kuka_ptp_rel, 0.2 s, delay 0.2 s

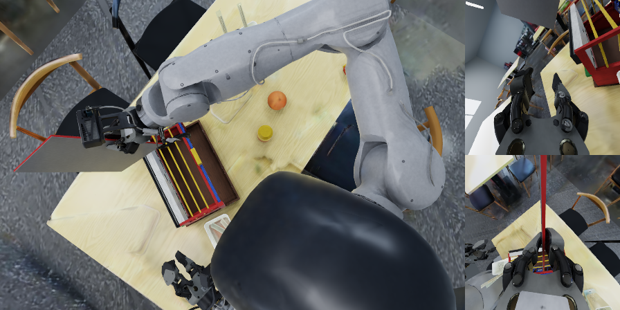R joints 31 -56 -21 -99 24 6 28, 500 33 401, 41 67 -62, 80 -59 -11, 5. L joints 140 -60 -66 -130 136 36 -7, 249 176 233, 99 -13 -7, -14 -69 -71, 36. Camera 196 -3 1179, 10 -13 -99, -80 -60 0

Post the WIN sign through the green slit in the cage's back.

R: PTP_REL {A1 -1.74, A2 -0.23, A3 1.74, A4 0.89, A5 5.86, A6 5.24, A7 -0.75}
R: GRIP(0.0)
L: PTP_REL {A1 -4.84, A2 -1.56, A3 0.99, A4 0.11, A5 0.31, A6 -2.75, A7 0.60}
L: GRIP(36.1)
